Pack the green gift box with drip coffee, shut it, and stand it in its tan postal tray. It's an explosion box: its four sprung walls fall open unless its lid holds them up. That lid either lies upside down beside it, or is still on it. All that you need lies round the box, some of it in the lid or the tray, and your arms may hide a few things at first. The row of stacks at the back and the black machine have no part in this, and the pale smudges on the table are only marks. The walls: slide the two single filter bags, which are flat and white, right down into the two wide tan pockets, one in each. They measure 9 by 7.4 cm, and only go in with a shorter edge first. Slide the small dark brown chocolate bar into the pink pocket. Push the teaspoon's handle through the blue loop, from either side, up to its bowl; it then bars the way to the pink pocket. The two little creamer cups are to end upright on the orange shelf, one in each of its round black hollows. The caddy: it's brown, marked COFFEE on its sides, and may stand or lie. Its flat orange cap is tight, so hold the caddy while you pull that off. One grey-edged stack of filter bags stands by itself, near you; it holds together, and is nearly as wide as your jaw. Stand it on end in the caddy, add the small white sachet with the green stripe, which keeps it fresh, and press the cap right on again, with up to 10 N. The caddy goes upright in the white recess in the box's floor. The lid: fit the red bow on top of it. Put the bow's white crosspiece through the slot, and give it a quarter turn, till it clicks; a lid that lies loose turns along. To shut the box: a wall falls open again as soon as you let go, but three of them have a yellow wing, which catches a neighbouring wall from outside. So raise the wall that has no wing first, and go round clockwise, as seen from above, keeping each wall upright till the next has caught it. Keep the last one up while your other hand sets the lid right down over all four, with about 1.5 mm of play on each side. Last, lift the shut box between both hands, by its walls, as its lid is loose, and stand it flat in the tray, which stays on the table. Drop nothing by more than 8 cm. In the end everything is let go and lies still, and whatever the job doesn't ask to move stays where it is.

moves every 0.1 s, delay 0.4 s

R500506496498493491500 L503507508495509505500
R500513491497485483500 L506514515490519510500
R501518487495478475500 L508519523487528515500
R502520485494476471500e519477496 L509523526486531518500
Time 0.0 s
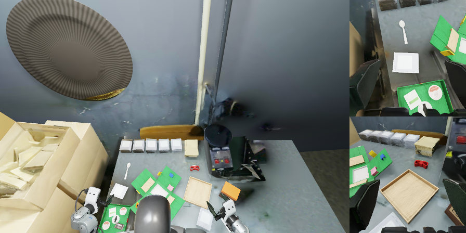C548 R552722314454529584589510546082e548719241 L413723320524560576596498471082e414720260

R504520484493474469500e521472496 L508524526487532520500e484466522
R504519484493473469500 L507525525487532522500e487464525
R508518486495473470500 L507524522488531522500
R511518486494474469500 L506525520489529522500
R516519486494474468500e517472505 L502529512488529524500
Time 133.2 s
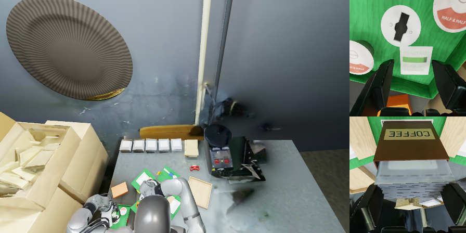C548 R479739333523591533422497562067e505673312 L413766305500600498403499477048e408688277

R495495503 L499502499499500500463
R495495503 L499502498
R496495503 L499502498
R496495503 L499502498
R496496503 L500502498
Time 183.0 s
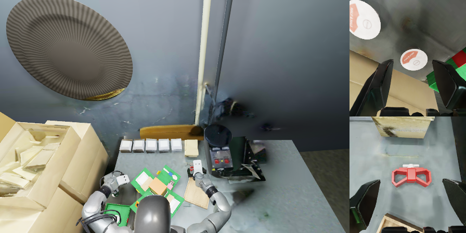C548 R536757368497570572600500504081e556705298 L414759331493600494551498414049e415693294

L498498502
L498498502
L498498502
L498498502
L498498502
L498498502
L498498502
L499498501
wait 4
L498495498501506501495
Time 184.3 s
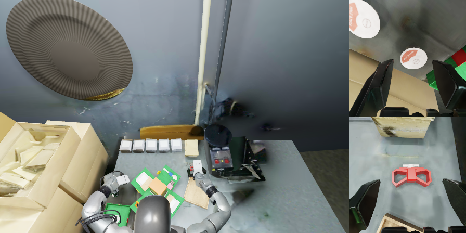C548 R536757368497570572600500504081e556705298 L413758331492600494551499414049e414692293

L498491496501512501495
L501485490501520500488
L506481486501526498488
L513482476500531495489
L521486469498535493494
L527499466497532492500
L530510467497529491500
L523521476497519493500
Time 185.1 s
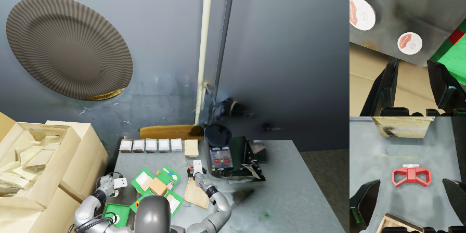C548 R536757368497570572600500504081e556705298 L412751326491600500527502404032e411687285

L515526484498512495500
L508519492499506498500
L504509495499503499500
L502503497
L502503497
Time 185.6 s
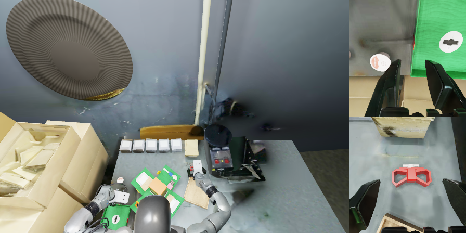C548 R536757368497570572600500504081e556705298 L421755314501600498491498400030e408684276

L502503497
L502503497
L502503497
L502503497
L501502498
L501501498
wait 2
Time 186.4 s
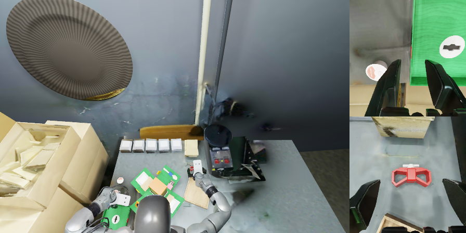C548 R536757368497570572600500504081e556705298 L421756313501600498489498401030e408685277

hold
L501506500
L502511501500501499500
L502509501
L500508501
L500509501
L500510500
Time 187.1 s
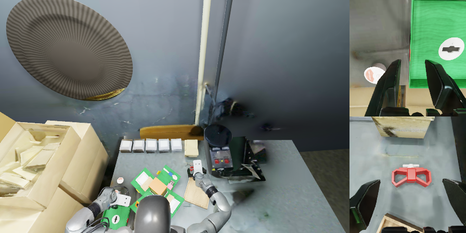C548 R536757368497570572600500504081e556705298 L422758313501600497488498401030e408685277

L500506500
L500505500
L500506500
L500507500
L500507500
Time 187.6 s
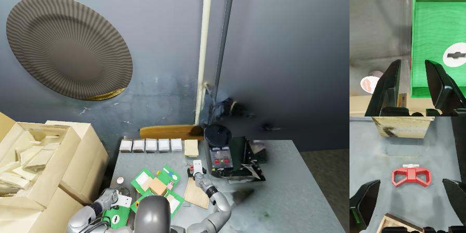C548 R536757368497570572600500504081e556705298 L422762313502600498488498401030e408687279

L500506500
L500503500
hold
L500501500500500500470
L500501500500500500470
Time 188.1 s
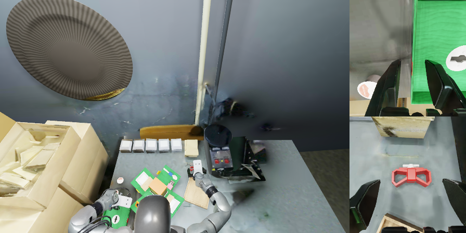C548 R536757368497570572600500504081e556705298 L422764313502600498487498401030e408688280

L500500500500500500485
L500500499
hold
hold
hold
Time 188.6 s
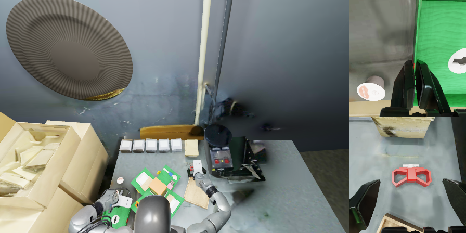C548 R536757368497570572600500504081e556705298 L422765314502600498488499401003e408688281

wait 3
R501493497
R501487494
R500491496
R499501498
R500507501
R500508502
R501508502
R501505502
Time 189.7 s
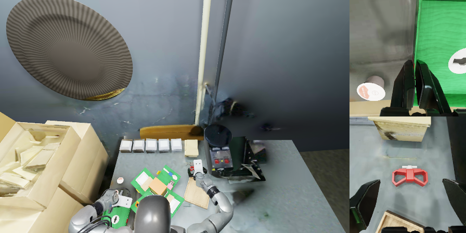C548 R537754368497569572600499505081e557704297 L422765314502600498487499401003e408688281

R500503502
hold
hold
hold
hold
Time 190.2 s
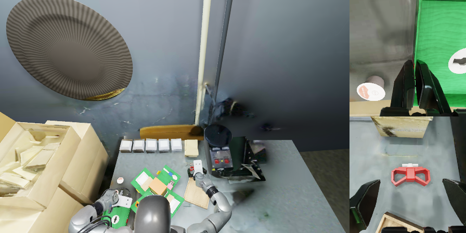C548 R537757368497570572600500504081e556705297 L422765314502600498487499401003e408688281

hold
hold
R500505503
R500511505
R501509504
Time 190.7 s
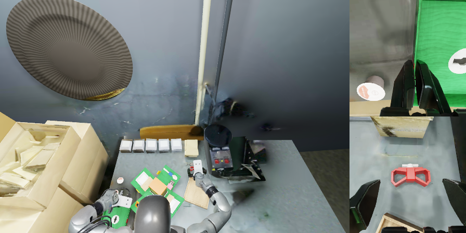C548 R537757368497570572600500504081e555706298 L422765314502600498487499401003e408688281

R503508504
R502508504
R501509504
R502506502
R501505502
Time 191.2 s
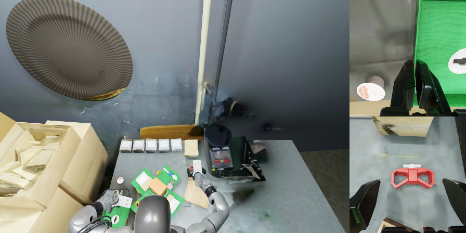C548 R536760370497570572600500504081e554707299 L422765313502600498487499401003e408688281

R501505502
R500507502
R501507503
R501505502
R502503501
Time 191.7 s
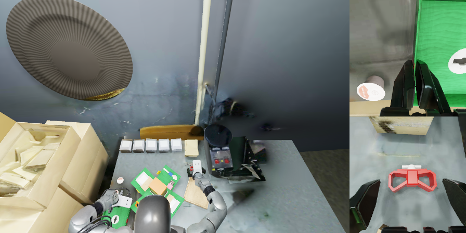C548 R536763371497570572600500504081e552709300 L422765313502600498488499401003e408688281

hold
R500501500500500500460
R499501500500500500460
R499501500500500500460
R500501499500500500460
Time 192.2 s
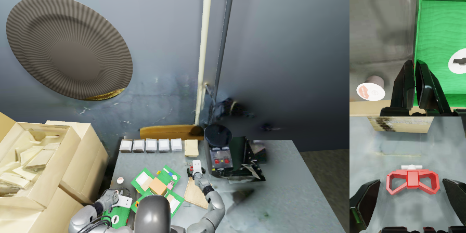C548 R537765372497570572600500504081e550710301 L422765313502600498488498401003e408688281

R500501499500500500460
R500500499500499500460
hold
hold
R502501499
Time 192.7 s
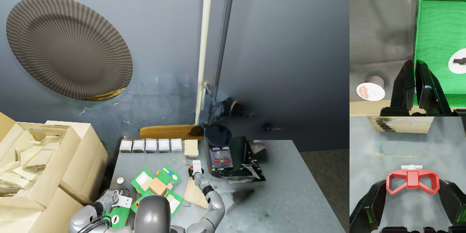C548 R536765372497569572600500504062e550710301 L422765313502600498488498401003e408688281

R502501499
R502501499
R502501499
R502501499
R501501499
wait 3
R501486499 L495487498
R501472499 L490473497
R493467497501496500490 L490468503504502498498
R482468495502490501490 L495472509508505496498
R477466492504482501490 L495472515512506494498
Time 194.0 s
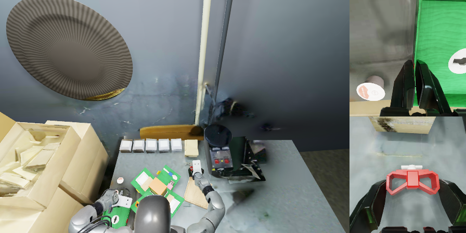C548 R537764372497569572600499505062e551708300 L421764313501600497489497401003e408687279

R474462491505478501490 L494469519514507492498
R471459490507473500490 L494461524516508489498
R469458489508471499490 L495456526518508486498
R471459489508470498490 L500450531519507481498
R471462488508469498490 L504447534520506477498
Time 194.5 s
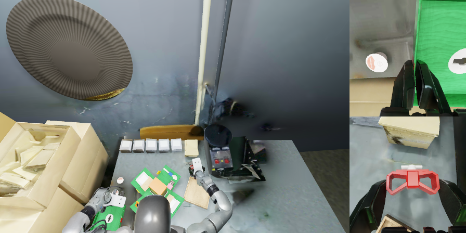C548 R533750369486567573598496522062e557701298 L416751314506600506485507401003e408683271

R473465488508469498490 L513445537519504472498
R473467488508470498490 L519444537519502470498
R473468488508470498490e501495499 L527446536517499467498
R474469488508470498490e499497501 L532448535516497466498
R474467489509470498490 L539451532513496465498
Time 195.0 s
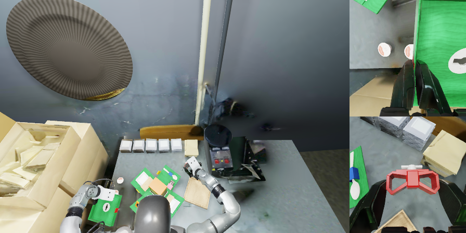C548 R521733364456560566578489562062e561692295 L415732325535590525483533407003e408681270

R473468488509470498490 L543454530511496465498
R472469486509471499490 L548459526509496465498
R470471484509471499490 L551461524509495465498
R470472484508473499490 L550464520507495467498
R471473484507474499490 L549466518506496469498
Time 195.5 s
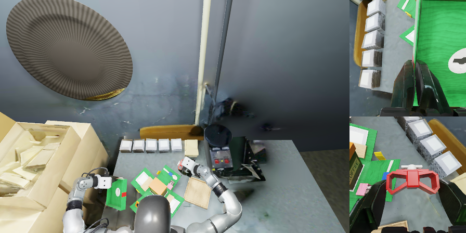C548 R509721358431557545541479589062e561688296 L430714338571558539507550414003e408683276

R473476485506477499490 L544469514505497473498
R474478485506479499490 L540472512504497476498e500510507
R476480486505482499490 L534475510503497480498e500511507
R478482487504484500490 L532472509505497482498
R478487488502490500490e489502510 L521472506507498488498
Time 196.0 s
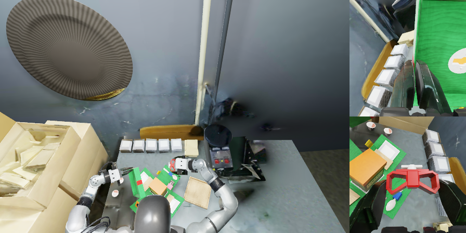C548 R496709350419555519500468595062e557687301 L451702345587519546534545418003e408685279

R478491488501494501490 L509484503504499493498
R485492493 L501490502503499497498
R493493498 L500490502503499497498
R496493500 L500490502503499498498
R496493500 L500490502503499498498
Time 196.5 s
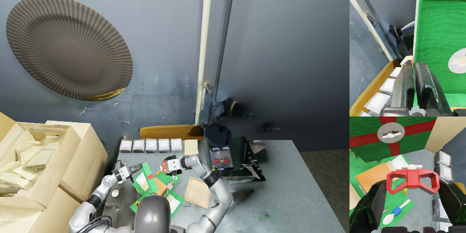C548 R486704344418557504479464591062e553686305 L462697347587502549545537419003e409688282

R496494500 L500490502503499498498
R497494500 L500490502503499498498
R497494500 L500490502503499498498
R497494500 L500490502503499498498
R497494501 L500492502
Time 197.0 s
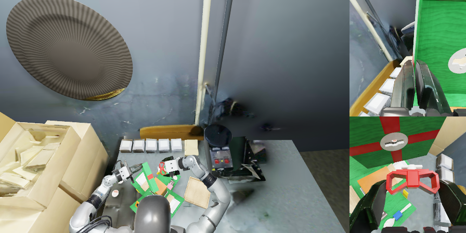C548 R485704344418557503479464591062e552686306 L462697347587501549545537419003e409688282

R497494501 L500494501
R498495501 L500496501
R498495500 L500496500
R498495500 L500497500
R498495500 L501497500
R498496500 L500497500
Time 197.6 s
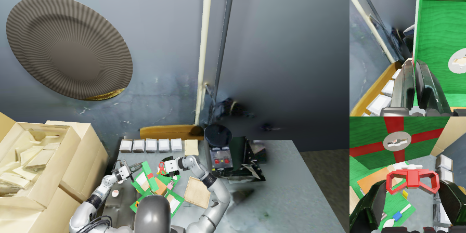C548 R484703344418557504479464591062e552686306 L462695347587499550547538420003e409688282

R498496500 L500497500
R498496501 L500497500
R498496501 L500497500
R498496500 L500497500
R498496500 L501498500
R498496500
R498496501
R498496500
R491495496
R484494493501500501490
R481494491
R483496490
R486498491
R488498492
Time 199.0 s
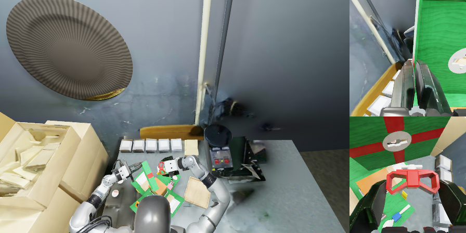C548 R482703343418557505479462590062e551686307 L462695347587498550547538420003e409688282

R489498493
R489498493
R493499493
R497499493
R500500493
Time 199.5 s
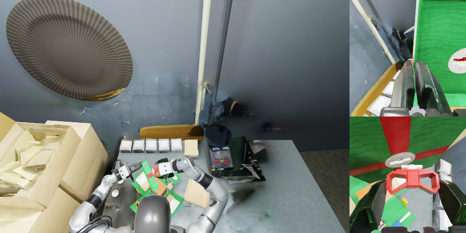C548 R477702340418557505479462590062e550686308 L462695347587498550547538420003e409688282

R501501492
R501501492
R501501492
R498499495501493499490
R495497499503487496490
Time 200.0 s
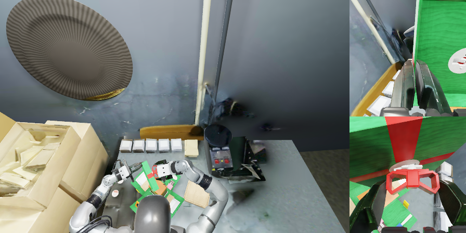C548 R476703338418557506480461590062e550685308 L462695347587499550546538420003e409688282

R495497501503488496490
R495497501503487497490
R494497500503485496490
R495497501503488497490
R494497500502494499490
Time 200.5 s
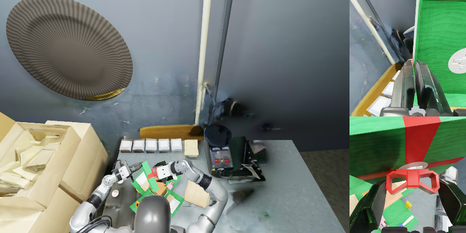C548 R476703337420560498469461587062e548685309 L462695347587498550547539420003e409688282

R493497497
R494497497
R494497498
R494497497
R494496498
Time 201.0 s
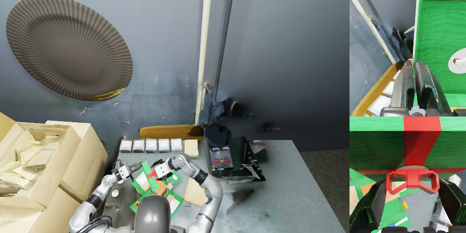C548 R475703337424564490456461581062e544685311 L462695348586499550547539420003e409688282

R495496498
R495496498
R495496497
R495496497
R495496497
R495496497
R495496498
R495497498
R496497498
R496497498
R496497498
R496497498
R496497498
R496497498
R496497498
R496497498
R496497498
R497497499
R497497499
R495498497506498507490
R493498496512497513490
R493497496518497515490
R494496496521497514490
R495495496522498514490
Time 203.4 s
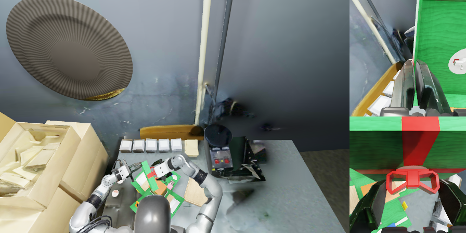C548 R474703337423563490457460581062e545686311 L462695348586498551547539421003e409688282

R495495496522497514490 L502500499
R496495495522497514490 L502500499
R496495495522497514490 L502500498
R496495494522498514490 L503500498
R497495494522498513490 L503500498
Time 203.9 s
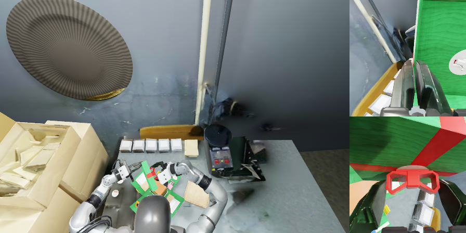C548 R473703337413548506467431565062e551691307 L461695348586499551548538421003e409688282

R497495494522498513490e505520491 L503500498
R497495494522497513490e503521492 L503500498
R498495495522498513490 L503500498
R498496494523498513490 L503500498
R498496494522498513490 L503501498
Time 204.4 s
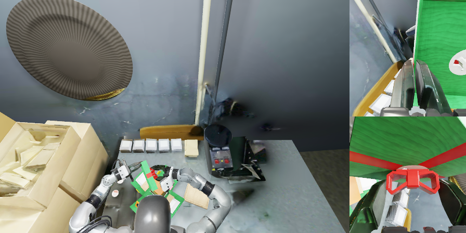C548 R473703337406527519482410539062e555697302 L461695348586499551548539421003e409688281

R498497494522498513490 L503501498
R498497494522498513490 L503501498
R499498494521498512490 L503502498
R499498494521498512490 L503502498
R498498494521498512490 L503502498
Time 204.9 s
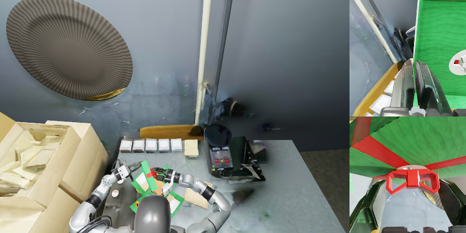C548 R473702338403503525499400508062e555705299 L461694348586498552548539421003e409688281

R498498494521498513490 L503502497
R499499494521498512490 L504502497
R499500494514498508490 L504503497499503501497
R498500494507498504490e495508498 L504503497499503501497
R498501494 L503504498
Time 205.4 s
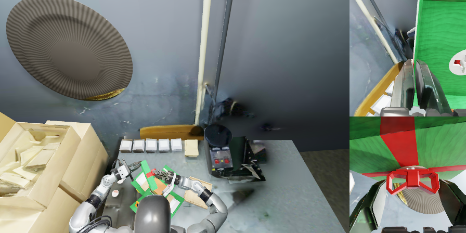C548 R473701338405475521519405473062e552711298 L461694348585497552549539422003e409688282

R498500494 L503503498
R498500494 L503503498
R498500494 L503503498
R497500494 L503503498
R497501494 L503504498
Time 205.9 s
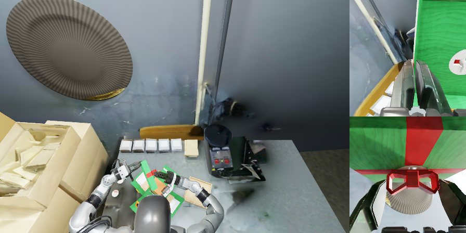C548 R473701338407469518523410464062e550714298 L461694348586497551548539422003e409688282

R497501494 L503504498
R497501494 L503503498
R497501494 L503504498
R497501494 L503504498
R497501494 L503504498
R497501494 L502504498498502501527
R497500494 L503503498498502501527
R499501496 L500503499498501501518
R499502497 L500504499
R499502497 L500504499
R499502497 L500504499
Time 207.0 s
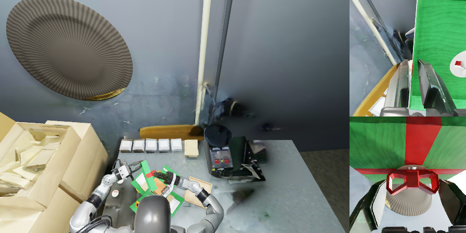C548 R473701337407468516525410465062e549714298 L462694348586497550547539421026e409688282

R499502497 L500504499
R499502497 L500504499
R499502497 L500504499
R499502497 L487504492
R500502497 L475503485
R500502500 L468506488497496501510
R502502504 L469510495494494501510
R502502504 L469523505486491504506
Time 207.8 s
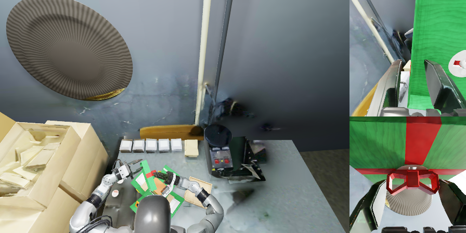C548 R472701336407468516525410465062e549714298 L462695347588499548545538419028e409687281

R502501504 L466533513480487506500
R503504503501502495490 L460546519472483509509
R505506502503501491490 L456550521469482510509
R497510493506500484490 L457550520469482510517
R488512485509498479490 L459548517471483510513
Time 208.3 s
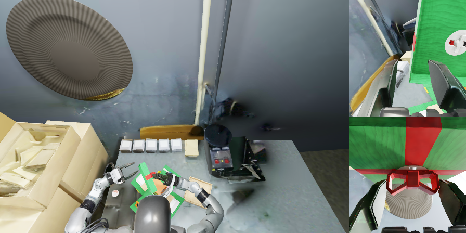C548 R472701335406469514525410465062e550714298 L449703346583513554550527418040e408686277

R481514478512495476490 L462543514474485510507
R479516477513494475490 L464539512477486510500
R478518477514491476490 L473524507486490507500
R478518479514489477490 L481512502493493504500
R477518480515486479490 L488504500498496502500
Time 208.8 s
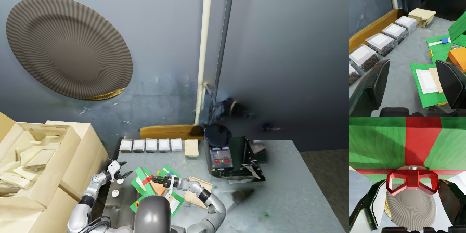C548 R468704329401490507506410457062e550710300 L437720354568545558563503423059e409687281

R477519481515485480490 L492502501
R475519484516484482490 L493501501
R474519485516483484490 L494501501
R473519486517482486490 L493501500
R473518487518481488490 L493501501
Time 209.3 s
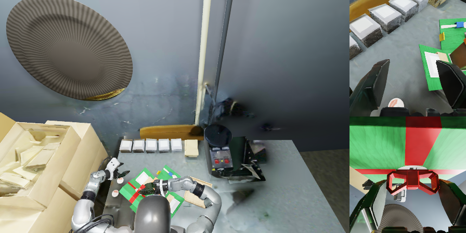C548 R456710316404524486491424436062e543703308 L432726355562555556569497428059e410688285

R472518489520482490490 L494501501
R470518491521483492490 L493501501
R469519492521484495490 L493501501
R467519493522485497490 L493501500
R464521493524489500490 L494501500
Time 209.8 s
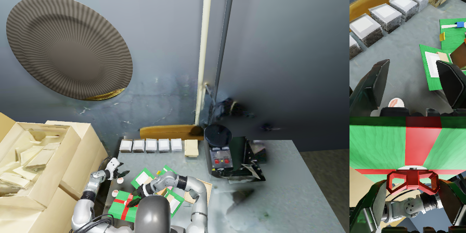C548 R443716305420549464504446416062e524694315 L432726355562555556569497428059e410688285

R461523492526493501490 L494501500
R463526492523501502490 L493501501
R465526495521508502490 L492501501
R473522500515514502490 L492501501
R479518504511516501490e483504486 L493501501
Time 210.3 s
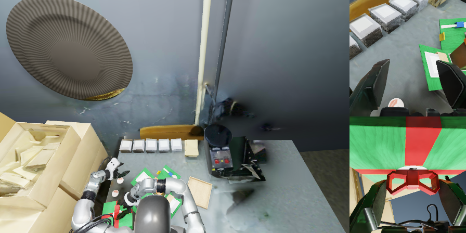C548 R428726294435566463527475407062e503689312 L432726355562555556569496427059e410688285

R486513506506516501490e489502490 L493501501
R490510505503514500490 L493501501
R496511504501511500490 L493501501
R502514505500509501490 L493501501
R502510507500506501490 L493501500
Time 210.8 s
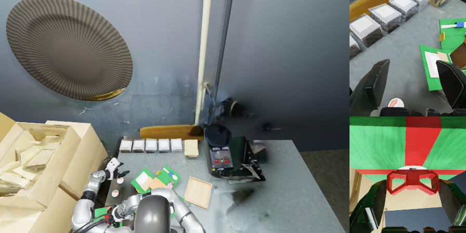C548 R418736289433573486517497402062e492692306 L432726355562555556569497427059e410688285

R500503505500504501490 L495500500
R497499508501504501490 L496500500
R497499508500503501490 L495500500
R497498507500503501490 L495500501
R497498508500503501490 L495500501
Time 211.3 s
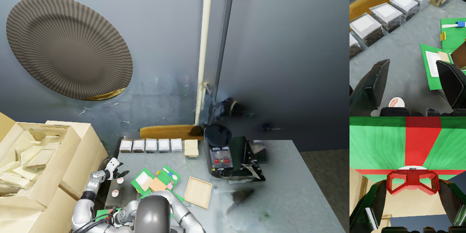C548 R418740287433574491510497401062e491694304 L431726355561556556569497428059e410688285

R497499508500503502490 L494500501
R497499507500503502490 L495500501
R497498507500503502490 L495500501
R498498508500504501490 L496500500
R498498508500504501490 L496500500
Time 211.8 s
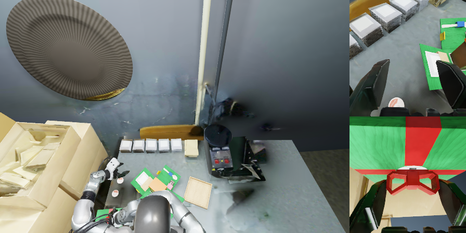C548 R418740288433574492510498400062e491694304 L431726355561556556569497428059e410688285

R497499509500504501490 L496500500
R497498508500503502490 L495500501
R497498508500503502490 L495500501
R497498508500503502490 L495500501
R497498509500504501490 L495500501
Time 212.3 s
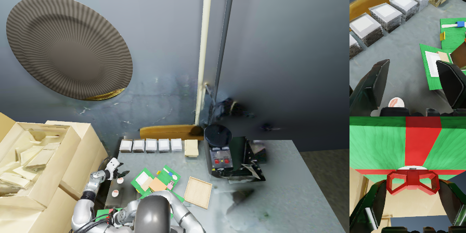C548 R418741287433574492510498400062e491694304 L431726355561556556569497428059e410688285

R497498509500504501490 L495500501
R497498509500504501490 L496500500
R497498508500503502490 L497500500
R497498508500503502490 L497500500
R497498506500503502490 L497500500
